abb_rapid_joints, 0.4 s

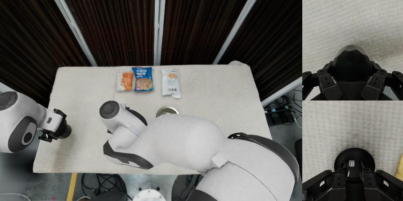R joints 24 32 23 -119 -22 147 9, 390 178 28, -1 -1 -100, 15 -99 1, 22. L joints -55 -23 91 -150 41 143 56, 361 462 102, 0 -1 -100, -99 17 0, 68. Camera 205 28 878, 41 3 -91, 10 -99 1
T_ROB_R: MoveAbsJ [23.9,32.1,23.0,-119.1,-22.4,146.6,9.3], vmax, fine, tool0;
T_ROB_R: g_MoveTo 21.7;
T_ROB_L: MoveAbsJ [-54.5,-23.0,90.7,-150.3,40.6,143.3,56.3], vmax, fine, tool0;
T_ROB_L: g_MoveTo 68.1;

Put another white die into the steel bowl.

T_ROB_R: MoveAbsJ [24.4,32.7,22.7,-118.1,-22.4,146.3,9.1], vmax, fine, tool0;
T_ROB_L: g_MoveTo 28.1;
